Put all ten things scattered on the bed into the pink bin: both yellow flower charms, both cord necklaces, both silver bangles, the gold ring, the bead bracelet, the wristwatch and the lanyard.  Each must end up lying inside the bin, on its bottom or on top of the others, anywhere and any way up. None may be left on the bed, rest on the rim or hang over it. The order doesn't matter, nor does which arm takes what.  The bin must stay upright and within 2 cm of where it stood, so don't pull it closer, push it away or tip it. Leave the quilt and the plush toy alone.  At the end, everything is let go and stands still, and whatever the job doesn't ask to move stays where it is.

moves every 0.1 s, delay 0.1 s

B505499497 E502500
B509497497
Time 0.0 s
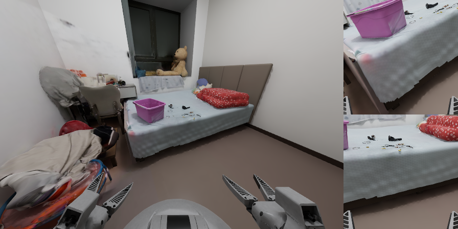C524 R573599313500534594600500500119e549533158 L444601313502536593594530486119e457533157 E500524

B514495496
B518493495
B520492495
B520492496
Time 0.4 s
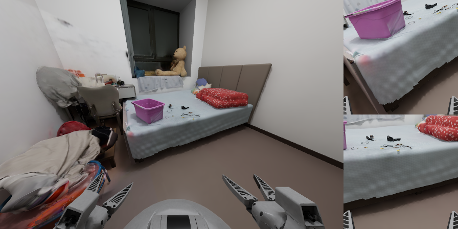C525 R571603318500534594600500500119e548538163 L442605317502536593594530486119e456538162 E500524

B521492496
B521492496
B521492496
B521492495
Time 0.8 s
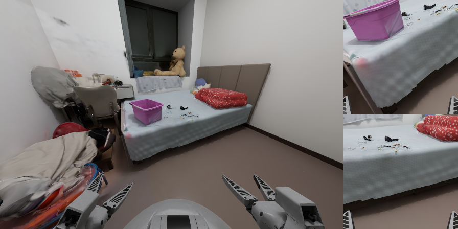C525 R571602317500535594600500500119e549537162 L442605316501536593594530487119e456537161 E500524

B521492495
B521492496
B521492496
B521492496
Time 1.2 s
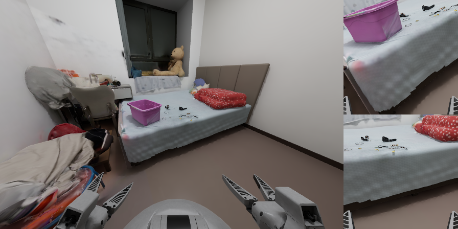C525 R572602315501535594600500499119e547537160 L443605316503536593594530485119e455537160 E500524

B520492495
B520492495
B520492496
B521492496
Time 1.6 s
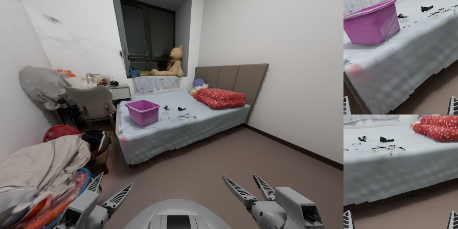C525 R571602317500535594600500500119e548537162 L442605317502536593594530486119e456537161 E500524

B521492496
B521492496
B521492495
B521492495
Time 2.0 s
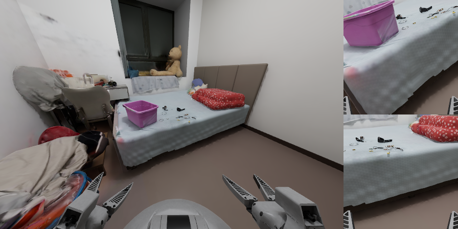C525 R575600315500535594600500500119e552535160 L446603315502536593594530486119e459535159 E500524

B521492495
B521492496
B521492496
B521492496
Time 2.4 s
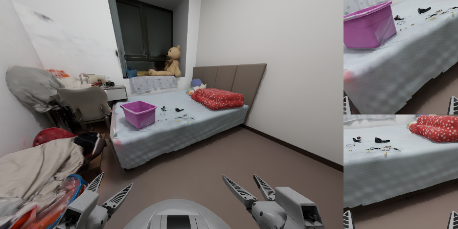C525 R573607314500535594600500500119e551541159 L444609313502536593594530487119e458541157 E500524

B521492496
B521492496
B521492495
B521492495
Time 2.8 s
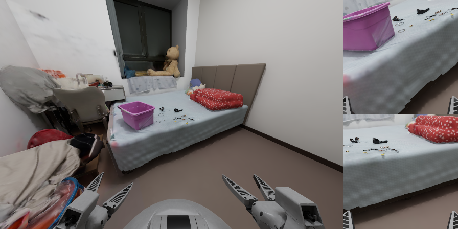C524 R573605318500535594600500500119e551540163 L444608317501536593594530487119e458540161 E500524

B521492495
B520492496
B520492496
B520492496
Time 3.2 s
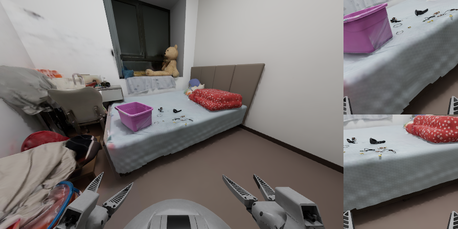C524 R571600315501535594600500499119e547534160 L442602316502536593594530486119e455534160 E500524

B521492496
B521492495
B521492495
B521492496
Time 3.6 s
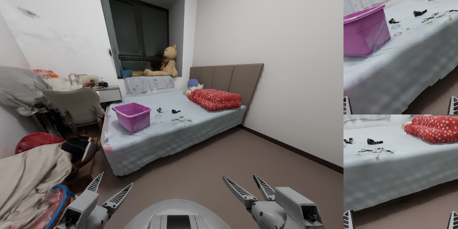C525 R569601316500535594600500500119e547536161 L440604315501536593594530487119e455536159 E500524

B521492496
B521492496
B521492496
B521492496
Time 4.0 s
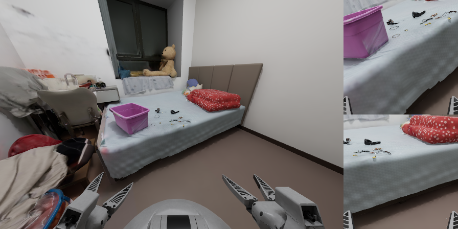C525 R572603317500535594600500500119e549538162 L443606317502536593594530486119e457538161 E500524

B521492496
B521492495
B521492495
B521492495
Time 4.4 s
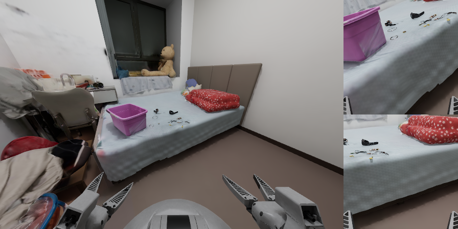C525 R572603317501535594600500499119e547538163 L443605318503536593594530485119e455538162 E500524

B521492496
B521492496
B521492496
B521492496
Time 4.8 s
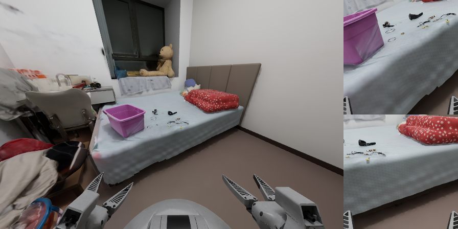C525 R571603316501535594600500499119e546538161 L442606317503536593594530485119e454538161 E500524

B521492495
B521492495
B521492496
B521492496
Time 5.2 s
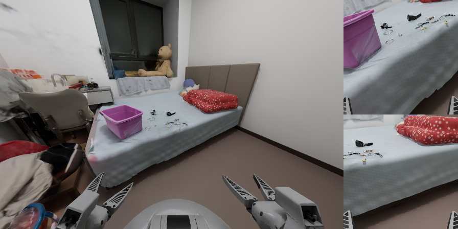C524 R571603318500535594600500500119e549538163 L442606317501536593594530487119e457538161 E500524

B520493496
B520493495
B520493495
B521492496
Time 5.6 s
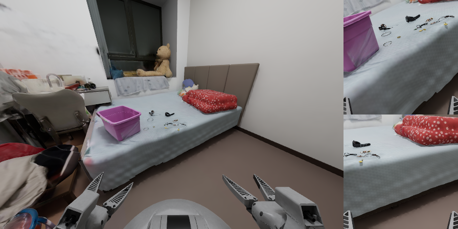C525 R569602317501535594600500499119e545537162 L441605318503536593594530485119e453537162 E500524

B521492496
B521492496
B521492496
B521492496
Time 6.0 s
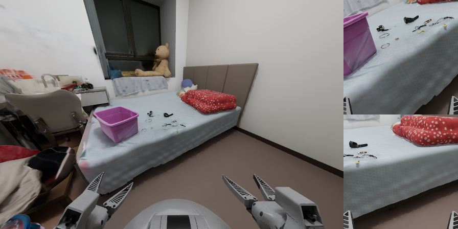C524 R571601317500535594600500500119e548536162 L442604316502536593594530486119e456536161 E500524

B521492495
B521492495
B521492495
B521492496
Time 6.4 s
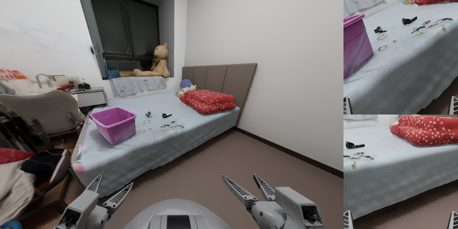C525 R570603316501535594600500499119e545538161 L441606317503536593594530486119e453538161 E500524

B521492496
B521492496
B521492496
B521492495
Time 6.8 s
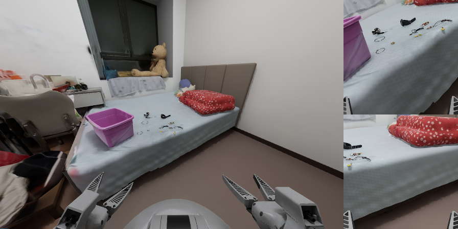C524 R570602317501535594600500500119e547537162 L441605317502536593594530486119e455537161 E500524

B521492496
B521492496
B521492496
B521493495
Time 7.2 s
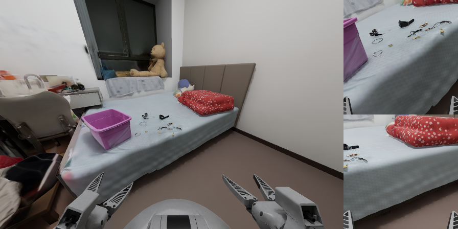C524 R573604316500535594600500500119e550538161 L444606316502536593594530486119e458538160 E500524

B521493495
B521493495
B521492496
B521492496
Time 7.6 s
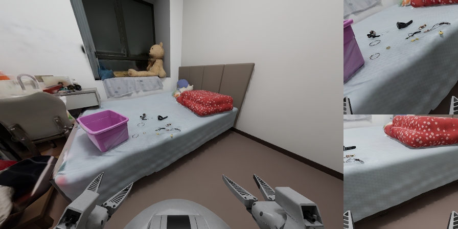C524 R572601317500535594600500500119e549536162 L443604316502536593594530487119e457536161 E500524

B521492496
B521492496
B521492495
B521492495
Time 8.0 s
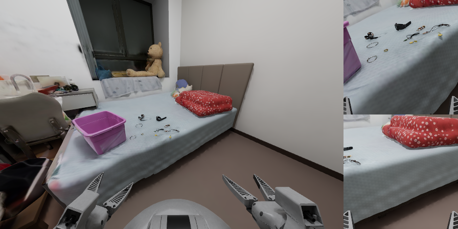C524 R572602316500535594600500500119e549537161 L443605315501536593594530487119e457537159 E500524

B521492496
B520492496
B521492496
B521493496
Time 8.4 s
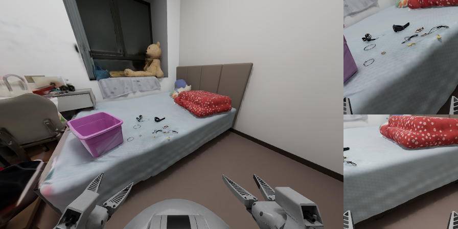C524 R570602317500535594600500500119e547537162 L441604317502536593594530486119e455537161 E500524

B521493495
B521493495
B521492495
B521492496
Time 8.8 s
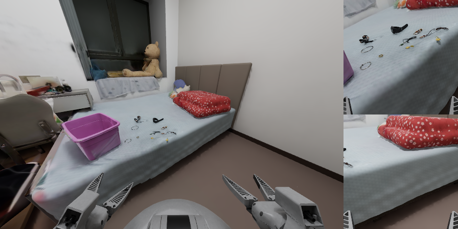C524 R572603318499535594600500501119e550538163 L443605317501536593594530487119e458538161 E500524

B521492496
B521492496
B521492496
B521492495
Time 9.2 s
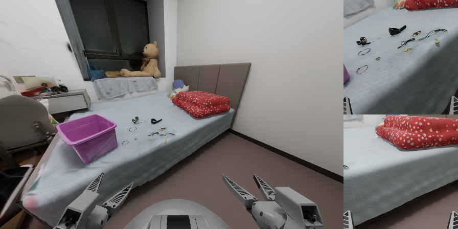C524 R575605314500535594600500500119e552540158 L446608313502536593594530486119e460540157 E500524

B521492495
B521492496
B521493496
B521493496
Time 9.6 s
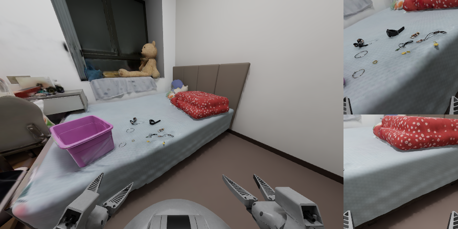C524 R570603316500535594600500500119e547538161 L441606316502536593594530486119e455538160 E500524

B521493495
B521492495
B521492495
B521492496
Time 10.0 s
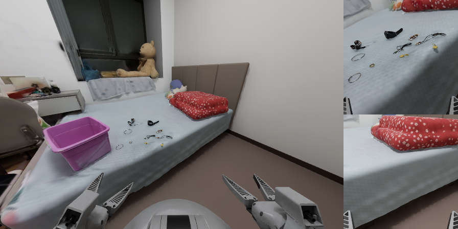C525 R570603316500535594600500501119e548538161 L441606315501536593594530487119e456538159 E500524

B521492496
B520492496
B520492496
B520493496
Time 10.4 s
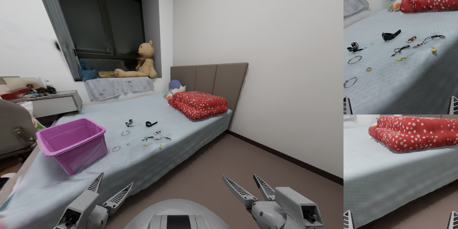C525 R570602316500535594600500500119e547537161 L441605315502536593594530486119e455537159 E500524

B521493495
B521493495
B521493496
B521492496
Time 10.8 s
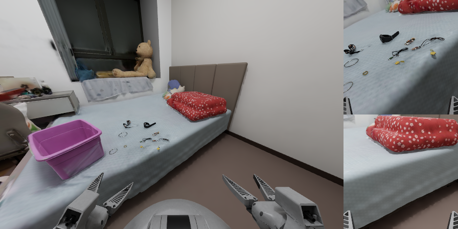C525 R569603316501535594600500499119e546538161 L440606316502536593594530486119e453538161 E500524

B521492496
B521492495
B521492495
B521492496
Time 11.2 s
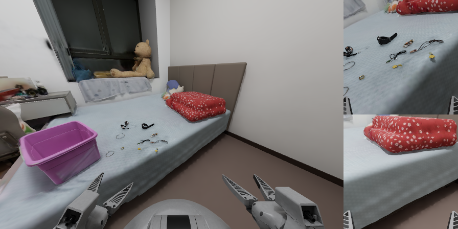C525 R572601317500535594600500500119e549536162 L443604317502536593594530486119e456536161 E500524

B521492496
B521493496
B521493496
B521493495
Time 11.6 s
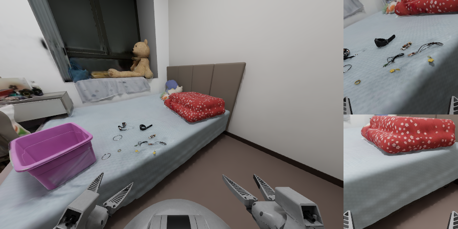C525 R572605315500535594600500500119e550540160 L443608314501536593594530487119e458540158 E500524

B521492495
B521492496
B521492496
B521492496
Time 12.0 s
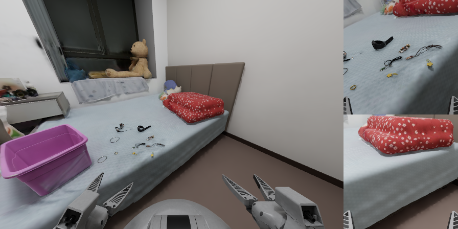C524 R571603318500535594600500500119e547538162 L442605317502536593594530486119e455538161 E500524

B521493495
B521493495
B521493496
B521492496
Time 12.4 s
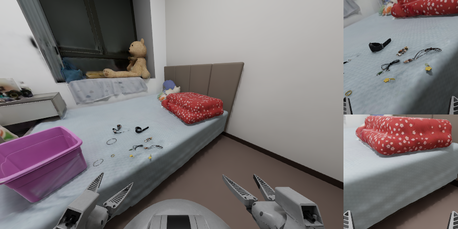C525 R570604317500535594600500500119e548538162 L442606316502536593594530486119e455538161 E500524

B521492496
B521492496
B521492496
B521493495
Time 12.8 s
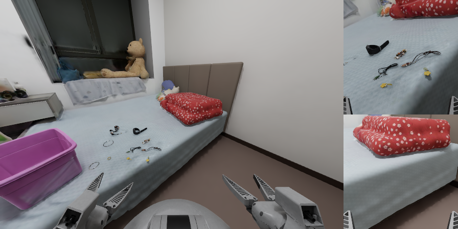C525 R573603318500535594600500500119e550537163 L444605318502536593594530486119e458537162 E500524

B521493495
B521493495
B521493496
B521492496
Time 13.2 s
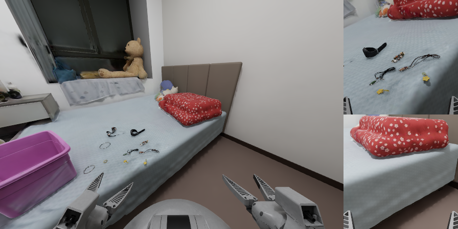C524 R570603316499535594600500501119e548538161 L441606315501536593594530487119e456538159 E500524

B521492496
B521492496
B521492496
B521493496
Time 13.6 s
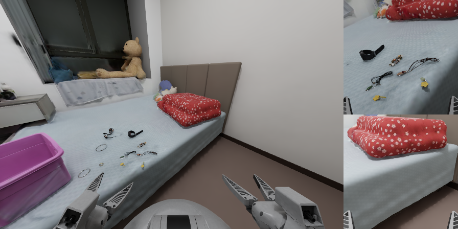C525 R573605317501535594600500499119e549540162 L444608317502536593594530486119e457540161 E500524

B521493495
B521493495
B521493496
B521492496
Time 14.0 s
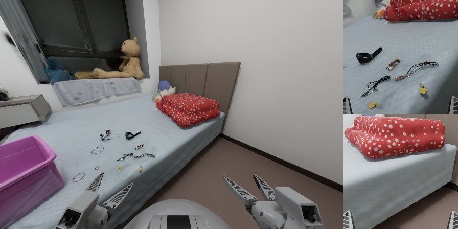C525 R571604317500535594600500500119e549539162 L442607316501536593594530487119e456539161 E500524

B521492496
B521492495
B521492495
B521493496
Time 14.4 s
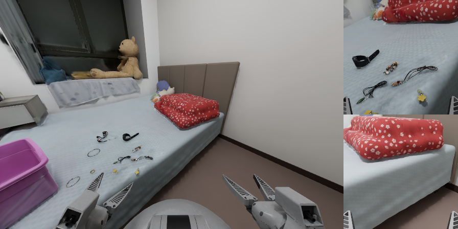C525 R572606319501535594600500499119e548541164 L443609319502536593594530486119e456541163 E500524

B521493496
B521493496
B521493496
B521492496
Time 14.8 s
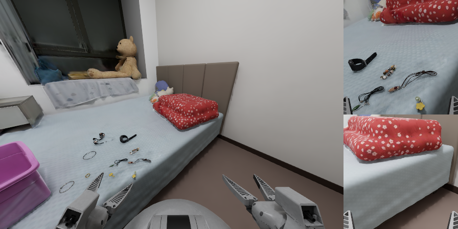C524 R571603317500535594600500500119e548538162 L442605316502536593594530486119e456538161 E500524

B521492495
B521492495
B521493495
B521493496
